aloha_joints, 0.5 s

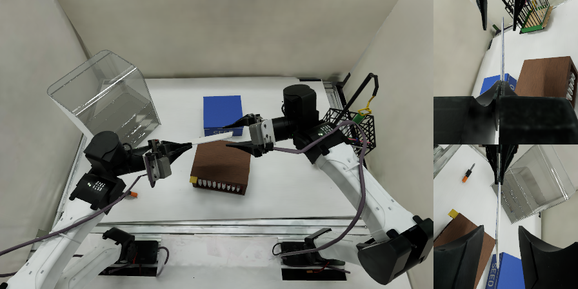R joints 25 77 75 -27 -69 -67, 250 -23 348, -11 98 -18, 75 20 63, 44. L joints -21 50 45 0 53 41, 231 88 331, 29 -96 -5, -76 -20 -61, 2. Camera -80 2 882, 50 1 -87, 1 -100 -1
[-0.369, 0.875, 0.782, 0.006, 0.917, 0.723, 0.03, 0.430, 1.344, 1.309, -0.466, -1.204, -1.163, 0.50]

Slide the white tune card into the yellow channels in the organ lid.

[-0.369, 0.875, 0.782, 0.006, 0.917, 0.723, 0.00, 0.447, 1.326, 1.276, -0.456, -1.176, -1.148, 0.00]
